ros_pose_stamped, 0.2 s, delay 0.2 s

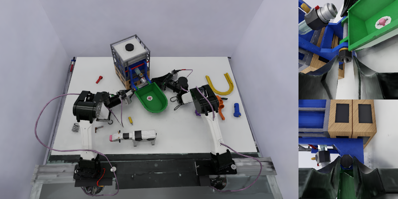R 530 -12 60, 59 81 1, 1 0 -100, 22. L 441 130 66, 50 -86 0, -66 -38 -65, 25. Camera -169 60 981, 52 -3 -86, -3 -100 2
right_pose: {position: {x: 0.5304, y: -0.0120, z: 0.0596}, orientation: {x: -0.671, y: 0.218, z: -0.224, w: 0.673}}
right_gripper: {position: 0.0218}
left_pose: {position: {x: 0.4408, y: 0.1295, z: 0.0659}, orientation: {x: 0.453, y: -0.543, z: 0.697, w: 0.118}}
left_gripper: {position: 0.0252}

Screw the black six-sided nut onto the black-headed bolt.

right_pose: {position: {x: 0.5304, y: -0.0120, z: 0.0599}, orientation: {x: -0.671, y: 0.218, z: -0.224, w: 0.673}}
right_gripper: {position: 0.0000}
left_pose: {position: {x: 0.4407, y: 0.1295, z: 0.0659}, orientation: {x: 0.454, y: -0.542, z: 0.698, w: 0.115}}
left_gripper: {position: 0.0394}
